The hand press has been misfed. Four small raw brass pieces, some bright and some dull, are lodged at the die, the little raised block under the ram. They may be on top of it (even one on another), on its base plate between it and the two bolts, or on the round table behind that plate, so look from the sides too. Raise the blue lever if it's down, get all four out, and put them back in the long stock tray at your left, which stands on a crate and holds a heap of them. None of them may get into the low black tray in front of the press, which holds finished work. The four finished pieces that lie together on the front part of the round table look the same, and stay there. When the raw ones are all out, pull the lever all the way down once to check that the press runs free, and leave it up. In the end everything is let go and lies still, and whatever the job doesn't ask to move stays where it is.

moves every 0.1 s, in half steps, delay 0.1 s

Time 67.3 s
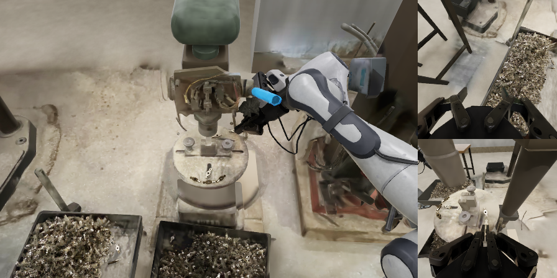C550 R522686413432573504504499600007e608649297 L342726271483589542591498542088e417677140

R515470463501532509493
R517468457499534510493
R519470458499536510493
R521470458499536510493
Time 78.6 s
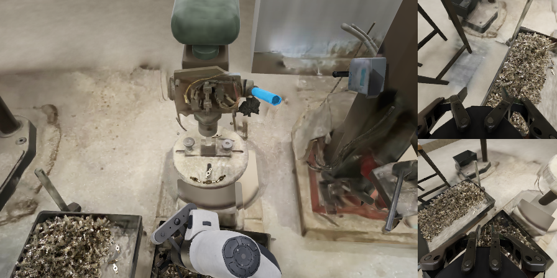C550 R475707328451579538567506574030e615660250 L342726271483589542591498542088e417677140

R687476491516478503500
R685482490514478503500
R682486489511476504500
R674490492509476503500
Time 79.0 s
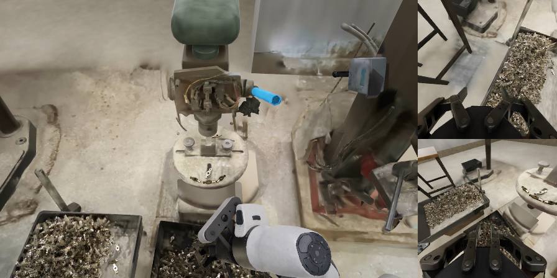C550 R499696327444574538559504581030e636671243 L342726271483589542591498542088e417677140

R669492495509476503500
R652498514509478503500
R634502534510480501500
R604512566510484497500
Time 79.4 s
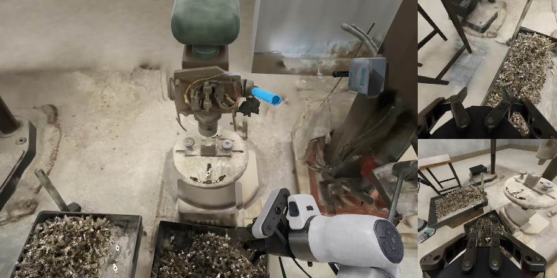C550 R521687328436569534551504586030e652683240 L342726271483589542591498542088e417677140

R578518588508486496500
R543528610504490493500
R518532625503492491500
R497532637504494489500
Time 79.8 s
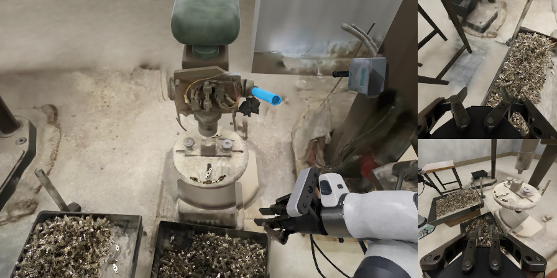C550 R532683340432566533547504588030e655684242 L342726271483589542591498542088e417677140

R483530647502496488500
R479528652503496486500
R477528653501496485500
R478528651501496485500
